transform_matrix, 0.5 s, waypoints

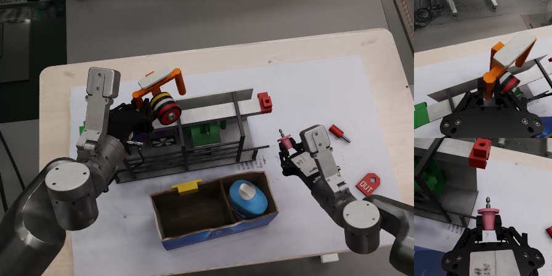R 469 -231 139, 82 25 -52, 32 -95 3, 17. L 532 63 296, 78 -34 -53, -32 -94 14, 14. Camera 175 -16 1030, 35 -5 -93, -13 -99 0
right matrix: 0.484 0.317 0.816 0.469 0.193 -0.948 0.254 -0.231 0.854 0.035 -0.520 0.139; gripper: 0.017
left matrix: 0.546 -0.315 0.776 0.532 -0.057 -0.938 -0.341 0.063 0.836 0.142 -0.531 0.296; gripper: 0.014

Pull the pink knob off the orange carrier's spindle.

right matrix: 0.477 0.337 0.812 0.427 0.175 -0.942 0.288 -0.301 0.861 0.005 -0.508 0.046; gripper: 0.000
left matrix: 0.546 -0.315 0.777 0.532 -0.056 -0.938 -0.341 0.063 0.836 0.142 -0.530 0.296; gripper: 0.000
